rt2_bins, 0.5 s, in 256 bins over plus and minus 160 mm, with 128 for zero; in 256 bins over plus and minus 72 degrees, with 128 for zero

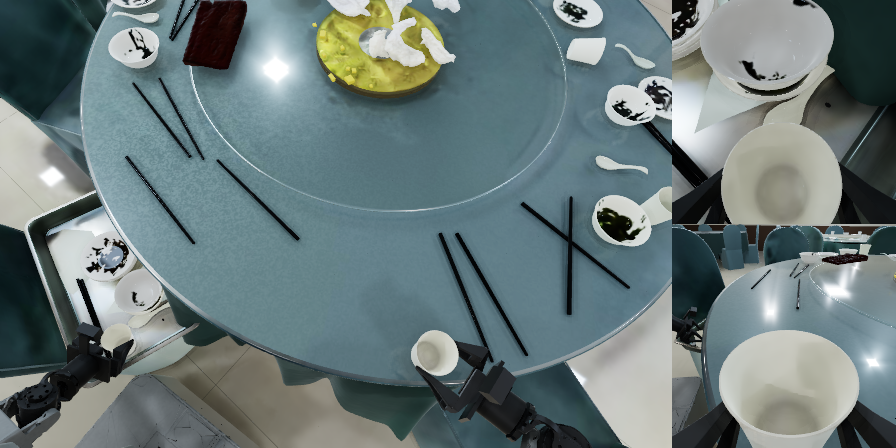R 575 -343 90, 9 98 -18, 100 -9 0, 60. L 243 248 -248, 68 20 -71, 28 -96 0, 67. Camera 421 -213 737, 36 19 -91, 57 -82 5

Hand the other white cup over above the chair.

0 119 182 131 128 120 150 200 127 128 129 127 129 129 24
